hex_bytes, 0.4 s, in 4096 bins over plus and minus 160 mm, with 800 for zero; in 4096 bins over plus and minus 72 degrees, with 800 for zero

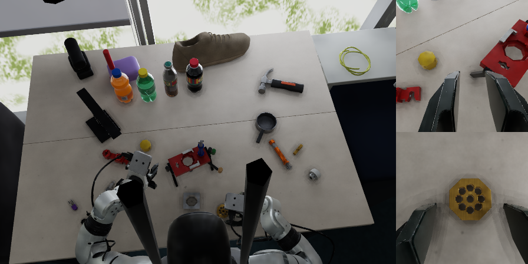R 88 1029 223, -60 79 10, 17 1 99, 64. L -146 906 339, 32 58 75, 92 0 -39, 24. Camera 1047, -1 90 44, 100 1 0

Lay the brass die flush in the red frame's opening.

800802862800800800437800800800800800800B29
